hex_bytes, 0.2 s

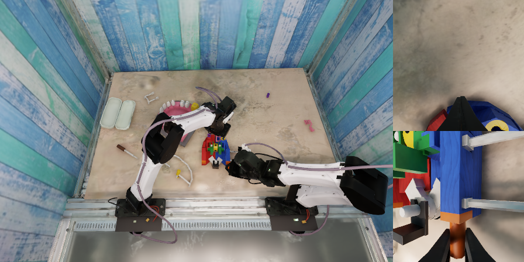R 121 891 334, -49 78 40, 84 54 -3, 13. L 91 894 513, 18 96 22, 84 -4 -54, 0. Camera 924, -2 86 50, 100 2 0

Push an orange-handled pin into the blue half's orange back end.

7BB82C7F67F77B77FBE318228077AB8077FD807FFF
